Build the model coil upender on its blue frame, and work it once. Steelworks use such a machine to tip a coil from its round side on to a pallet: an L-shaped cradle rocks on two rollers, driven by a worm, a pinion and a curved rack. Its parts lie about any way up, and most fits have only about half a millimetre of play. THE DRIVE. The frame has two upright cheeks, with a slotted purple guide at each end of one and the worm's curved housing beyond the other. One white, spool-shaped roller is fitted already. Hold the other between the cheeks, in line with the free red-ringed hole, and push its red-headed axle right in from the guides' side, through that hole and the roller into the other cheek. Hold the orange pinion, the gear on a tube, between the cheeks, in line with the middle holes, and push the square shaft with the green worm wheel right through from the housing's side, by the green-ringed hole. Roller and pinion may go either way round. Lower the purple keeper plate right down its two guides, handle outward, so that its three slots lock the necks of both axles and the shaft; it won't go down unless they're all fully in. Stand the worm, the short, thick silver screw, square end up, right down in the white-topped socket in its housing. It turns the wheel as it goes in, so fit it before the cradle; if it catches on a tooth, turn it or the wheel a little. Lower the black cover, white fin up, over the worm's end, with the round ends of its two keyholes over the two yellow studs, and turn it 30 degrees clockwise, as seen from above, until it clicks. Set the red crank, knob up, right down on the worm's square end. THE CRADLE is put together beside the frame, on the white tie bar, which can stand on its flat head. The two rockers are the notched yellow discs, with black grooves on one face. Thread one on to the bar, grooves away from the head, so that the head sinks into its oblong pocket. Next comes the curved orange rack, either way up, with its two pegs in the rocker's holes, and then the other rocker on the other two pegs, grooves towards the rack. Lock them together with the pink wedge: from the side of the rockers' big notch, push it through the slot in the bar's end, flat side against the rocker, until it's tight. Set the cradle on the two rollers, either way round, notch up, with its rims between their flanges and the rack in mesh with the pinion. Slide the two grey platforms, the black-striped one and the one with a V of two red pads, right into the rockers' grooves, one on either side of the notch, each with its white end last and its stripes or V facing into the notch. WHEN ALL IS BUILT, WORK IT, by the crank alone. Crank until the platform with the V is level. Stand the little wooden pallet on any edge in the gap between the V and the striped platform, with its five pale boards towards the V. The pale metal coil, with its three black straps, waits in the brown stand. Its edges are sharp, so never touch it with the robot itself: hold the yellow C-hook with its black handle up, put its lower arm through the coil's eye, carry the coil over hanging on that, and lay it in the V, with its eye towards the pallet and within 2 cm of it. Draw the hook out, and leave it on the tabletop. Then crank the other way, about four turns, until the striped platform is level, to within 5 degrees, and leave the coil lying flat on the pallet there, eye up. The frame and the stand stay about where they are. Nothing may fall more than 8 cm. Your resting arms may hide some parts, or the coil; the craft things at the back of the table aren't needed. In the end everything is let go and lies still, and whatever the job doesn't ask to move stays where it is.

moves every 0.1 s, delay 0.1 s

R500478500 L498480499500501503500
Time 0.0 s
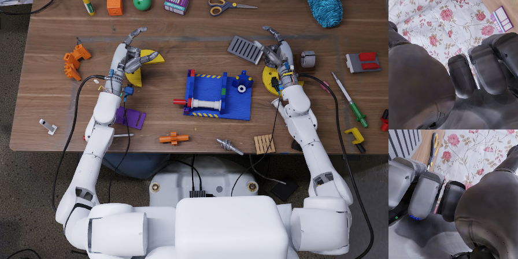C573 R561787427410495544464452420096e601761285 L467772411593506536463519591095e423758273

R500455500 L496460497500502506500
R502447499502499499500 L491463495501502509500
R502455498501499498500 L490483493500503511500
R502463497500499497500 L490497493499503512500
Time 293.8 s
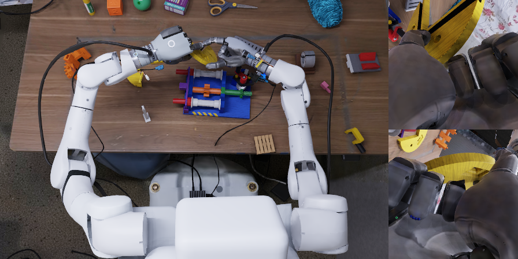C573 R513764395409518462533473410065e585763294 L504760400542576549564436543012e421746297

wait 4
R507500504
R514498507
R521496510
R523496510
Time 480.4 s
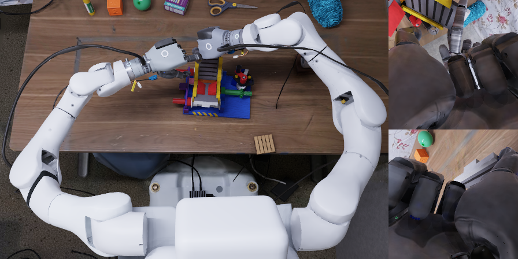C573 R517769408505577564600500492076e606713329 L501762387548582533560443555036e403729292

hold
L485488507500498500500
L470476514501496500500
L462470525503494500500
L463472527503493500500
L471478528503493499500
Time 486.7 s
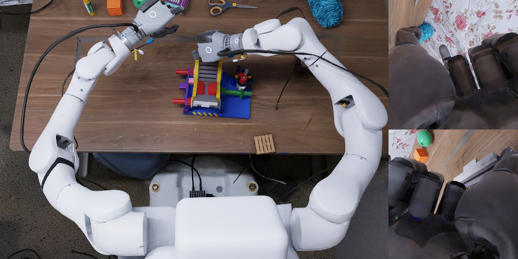C573 R517771407504576564600501492078e607715328 L490756426535574557538433564036e413732303

R501502499
R501502499500500500514
R501502499500500500514
R500500499500500500507
hold
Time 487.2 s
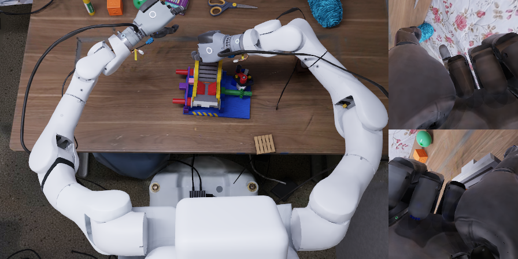C573 R517772407504576564600501492089e608716328 L490756426535574557538433564036e413732303

hold
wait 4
R500492500
R500485500
R500469502
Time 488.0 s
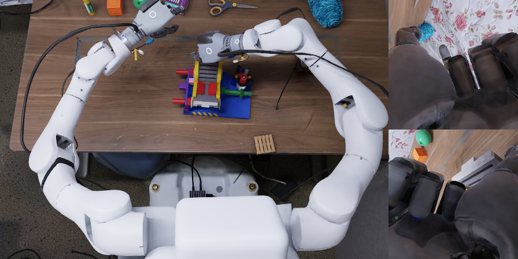C573 R517770406504577564600501492090e608715328 L490756426535574557538433564036e413732303

R500458504
R500469506
R500487505
hold
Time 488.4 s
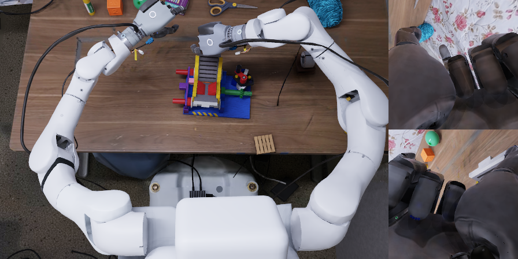C573 R517759406504576564600501492090e608711329 L490756426535574557538433564036e413732303

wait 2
R493498498497504507495
R486496496495507514495
R489497497494509516493
R492498497493509515494
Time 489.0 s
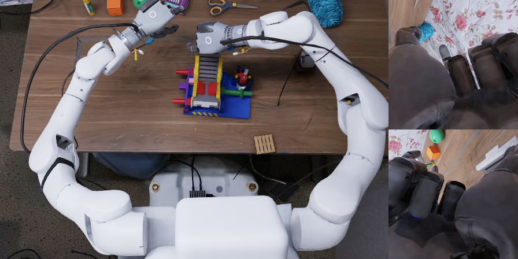C573 R513758405498580560598513486086e609714327 L490756426535574557538433564036e413732303

R496497498493510514492
R498496499493511515495
R501497501492511514493
R504499501491511513494
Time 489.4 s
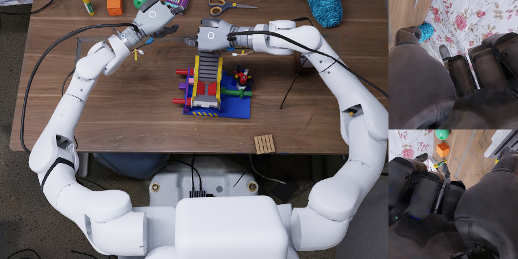C573 R511755404488585551590531470074e613720322 L490756426535574557538433564036e413732303

R507499502491512513493
R510500503491512513495
R512502503491512512493
R514503503490513511495
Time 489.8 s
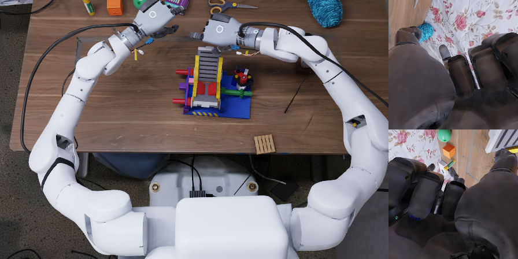C573 R512754404480588543579540453065e616725317 L490756426535574557538433564036e413732303

R516504502490513510492
R518506502489512510494
R520508501489512510493
R521510501489513509495
